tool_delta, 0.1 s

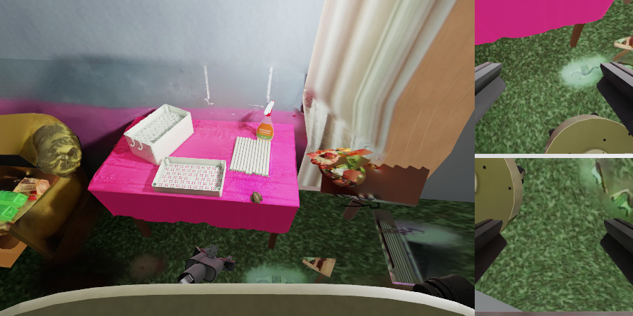R 413 904 123, 0 100 0, 84 0 54, 78. L -71 878 335, 20 82 54, 94 0 -34, 78. Base. Camera 977, 0 72 69, 100 0 0

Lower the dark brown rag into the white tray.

R500500500 L500500500500500500500 B509504503
